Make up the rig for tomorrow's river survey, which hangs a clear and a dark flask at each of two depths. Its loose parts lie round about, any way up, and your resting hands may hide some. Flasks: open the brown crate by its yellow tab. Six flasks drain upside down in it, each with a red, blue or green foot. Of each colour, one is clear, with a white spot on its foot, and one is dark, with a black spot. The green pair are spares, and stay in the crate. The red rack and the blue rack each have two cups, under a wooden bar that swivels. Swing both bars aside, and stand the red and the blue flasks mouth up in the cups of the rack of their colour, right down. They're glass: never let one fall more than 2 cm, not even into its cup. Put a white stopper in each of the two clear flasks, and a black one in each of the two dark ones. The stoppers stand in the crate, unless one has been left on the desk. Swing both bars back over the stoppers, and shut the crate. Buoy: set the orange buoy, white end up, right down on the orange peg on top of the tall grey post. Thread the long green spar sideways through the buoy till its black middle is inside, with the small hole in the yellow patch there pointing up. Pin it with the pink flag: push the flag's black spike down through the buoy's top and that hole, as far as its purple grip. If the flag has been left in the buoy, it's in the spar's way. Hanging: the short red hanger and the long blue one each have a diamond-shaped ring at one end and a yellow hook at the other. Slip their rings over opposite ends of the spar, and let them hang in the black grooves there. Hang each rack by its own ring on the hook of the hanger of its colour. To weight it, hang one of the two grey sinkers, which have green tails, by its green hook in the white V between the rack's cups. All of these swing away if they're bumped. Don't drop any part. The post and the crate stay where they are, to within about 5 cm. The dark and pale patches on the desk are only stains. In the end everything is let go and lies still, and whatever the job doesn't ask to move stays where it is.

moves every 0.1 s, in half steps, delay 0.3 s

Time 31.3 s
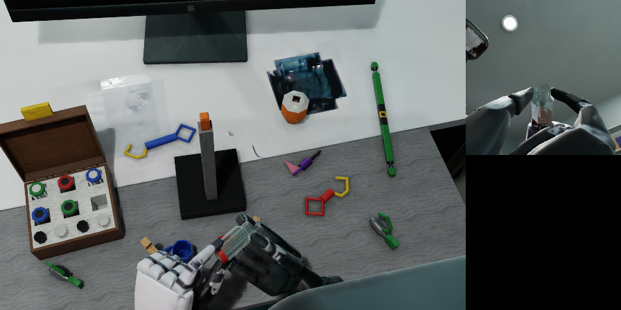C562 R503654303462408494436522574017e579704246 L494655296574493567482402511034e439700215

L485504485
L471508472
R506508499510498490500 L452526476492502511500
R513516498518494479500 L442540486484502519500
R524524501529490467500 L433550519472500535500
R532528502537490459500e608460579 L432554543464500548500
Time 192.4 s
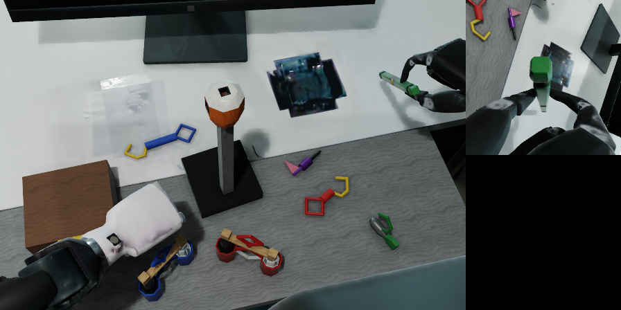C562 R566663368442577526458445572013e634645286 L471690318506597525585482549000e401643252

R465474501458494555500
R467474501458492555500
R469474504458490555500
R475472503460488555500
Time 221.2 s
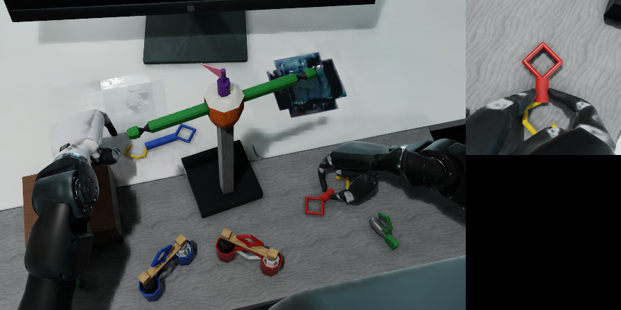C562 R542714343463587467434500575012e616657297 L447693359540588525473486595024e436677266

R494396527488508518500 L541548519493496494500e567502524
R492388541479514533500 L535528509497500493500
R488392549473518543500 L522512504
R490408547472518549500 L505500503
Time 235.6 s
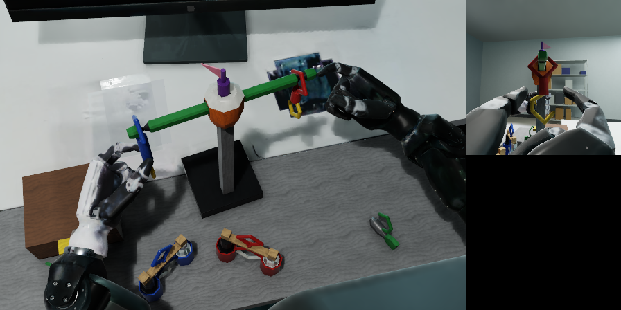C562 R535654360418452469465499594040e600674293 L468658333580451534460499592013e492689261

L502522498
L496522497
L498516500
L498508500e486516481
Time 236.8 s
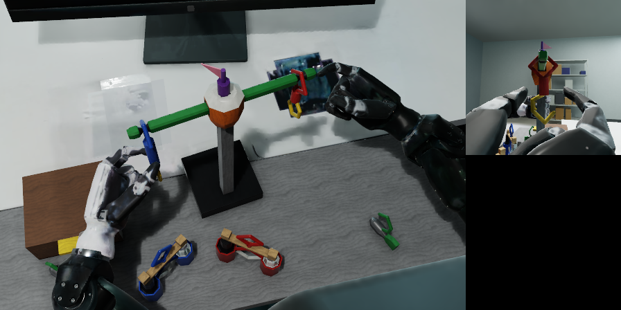C562 R535654360418452469465499594040e600674293 L469662333580450533461499592013e489693256

hold
hold
hold
hold
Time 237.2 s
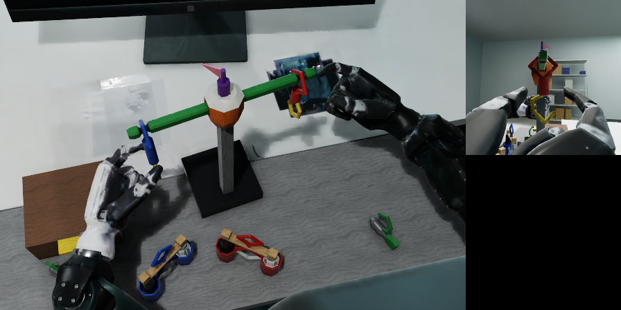C562 R535654360418452469465499594040e600674293 L469662333580450534461500592030e489693255

L485508493
L468520485
L451532480499500504515
L442538476497498505515e432532462
L441542468491498533510e404538448
L447554461482498560500
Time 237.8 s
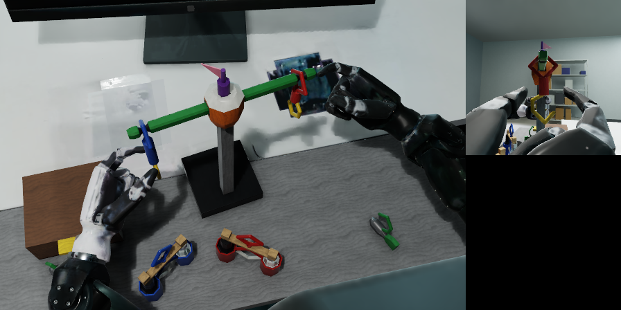C562 R535654360418452469465499594040e600674293 L466663332580449533462500592033e486695254

L456552456479500571500
L470544455481504574500
L483548452481508574500e399510435
L488554447481510572500e403506427
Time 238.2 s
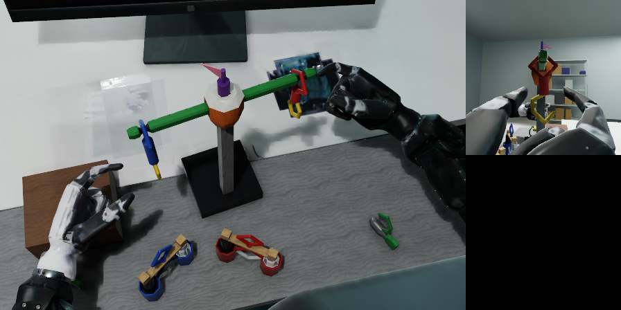C562 R535654360418452469465499594040e600674293 L456672326589471536461497592043e471700247

L490566439478514569500
L493570433477516565500
L501574427477518561500
L505576424476520558500e432488421
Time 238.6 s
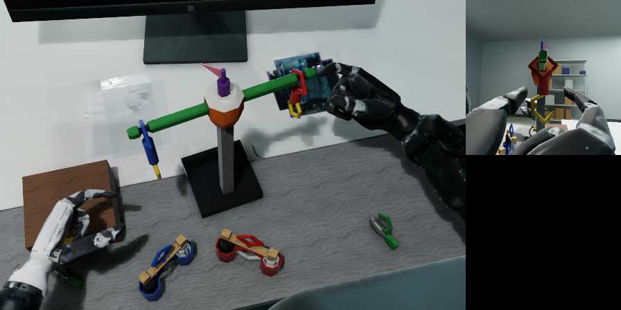C562 R535654360418452469465499594040e600674293 L453681318593520532469491595044e454702236

L514576429478520547500e446488424
L517574438482516537500
L524564460489510522500
L535552477494506511500
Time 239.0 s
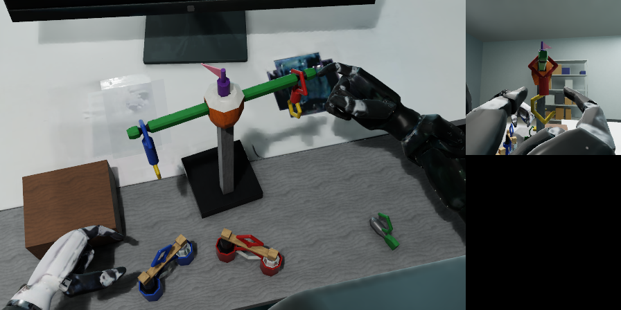C562 R535654360418452469465499594040e600674293 L454694305580558516483495599044e443701224

L525528489
L513510495e500500490
Le493498494
hold
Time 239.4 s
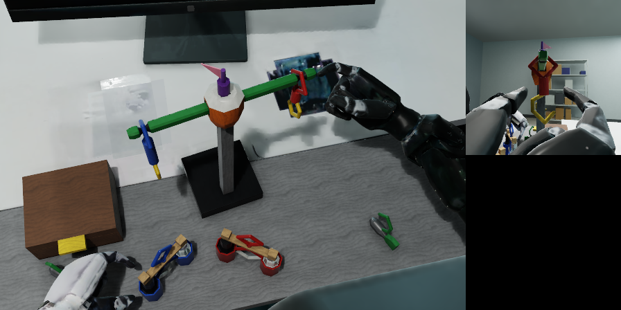C562 R535654360418452469465499594040e600674293 L458705298571570507489500599044e441701216

hold
hold
R498512481506496489500 L509506498
R495524462510494480500 L515512497
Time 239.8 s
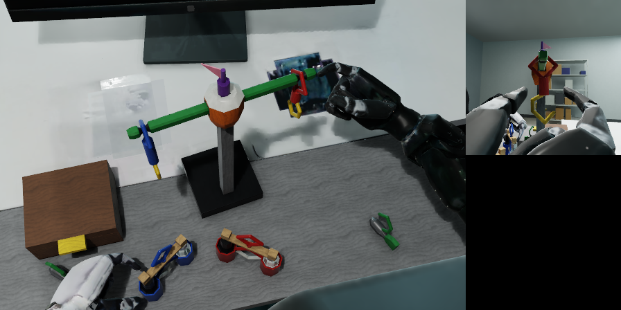C562 R535654360418452469465499594040e601674293 L459705298571570507490500599044e442701215

R498536440515492466500 L519518498
R504550429519490457500 L518520500
R512558421524490450507 L518520502
R516564422527492448507 L518518502
R524566423529494447505 L512512500
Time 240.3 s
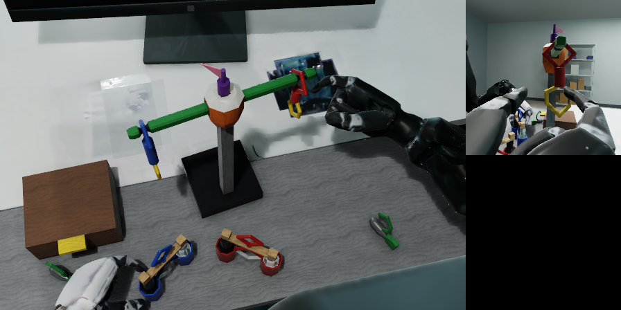C562 R532658352414468461460496592040e606673291 L461707298571570507490500599044e443702214

R527568426531494447500 L508506500
R534566431533494448500 L502502500500502500474
R538566434537496448500 L502502502500502500474
R541560441543496450500 L500502502500500502488
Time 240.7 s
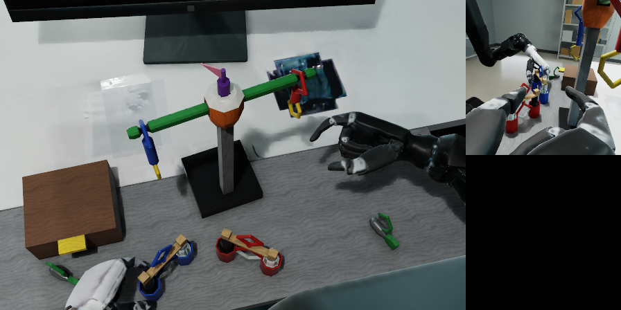C562 R534669338411508454454493588044e619669286 L463709298571570507490500599044e446703213

R542554445544494452500 L500502500500500502495
R542544455548492455500 L502500500500500500495
R540538461551492457500 L502500500500500500495
R537532467555488462500 L500490502500500500505
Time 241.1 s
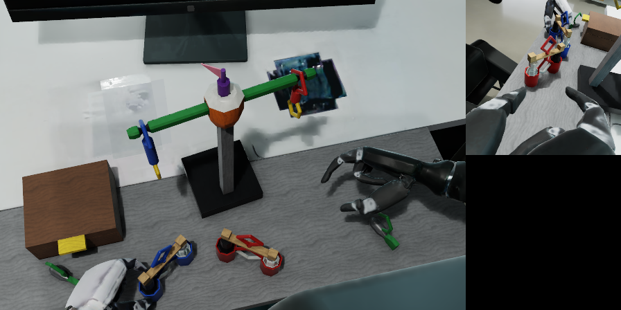C562 R539681327423550461448485584044e630662280 L463710298571570507490500599033e446703213

R533528470556484466500 L498480502
R524526472557480469500e520492473 L500468500
R518526473557478471500e515500477 L500456502
R508530473555474472500 L506432522504508501500
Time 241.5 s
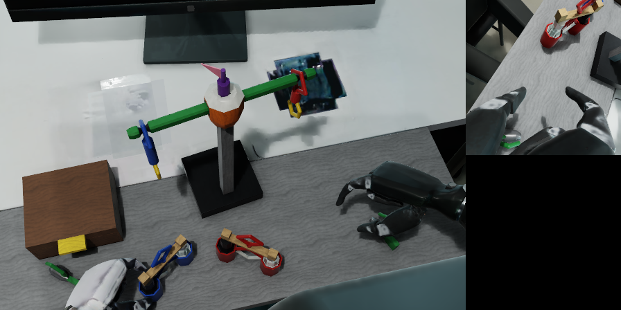C562 R546688321444581484437470571044e637657275 L463710298571570507490501599033e446703214

R502534472553472472500 L510416539502516498500
R495540473552470474500 L519420575502530500500
R489544473552470476500 L524432603500540502500
R481550472550470475500 L516456613495540505500
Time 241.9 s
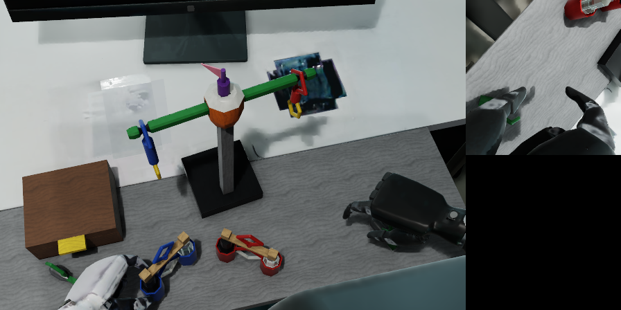C562 R549693318463592516420460545044e640656272 L465703298572570501493505600033e443701221

R473552470549470477500 L508468614496534507500e448414628
R462548466551470480500 L497488604498528510500e451416600
R454546464553470482500 L483504593499522514500
R443538460552472486500 L477506581500520508500
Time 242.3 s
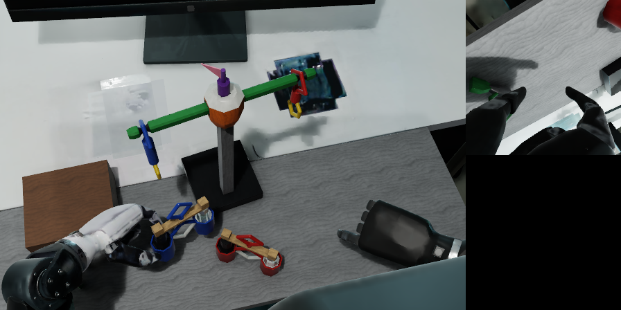C562 R548700316475585547406466511044e638660270 L469695315570569481518509598033e436692244

R435530456553472490500e460568474 L477500575502518502500e480428567
R424520452552472494500e454568474 L465478572505514495500e472420560
R419514449549472498500 L447460569509510494500
R421508455541476500500 L437438559514502491500
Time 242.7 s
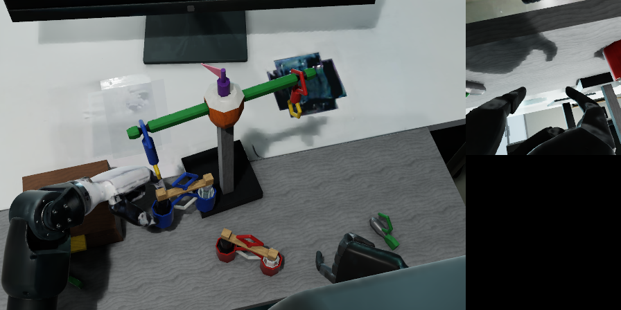C562 R540706311473562573404482479044e633669268 L467699330561573467534513593033e430679259

R427502467535480501500 L440426545517496485500
R439502488526486503500 L468448506515496489500e460474484
R447506501518490504500 L491476472509496494500e454504454
R468504508508494502500 L499498467
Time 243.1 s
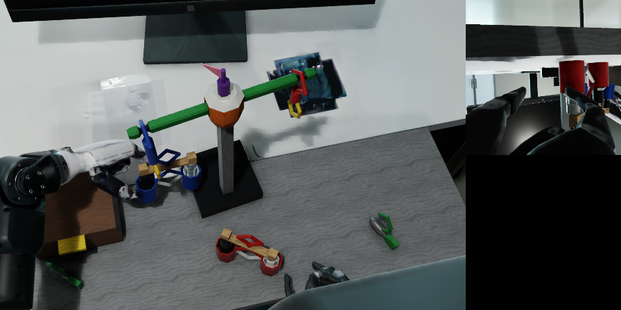C562 R526708303460535585409497459044e625680265 L459695340562571466541508591033e426668267

R485500503 L497506483
R496498501 L496498497
L499486504
L499486504
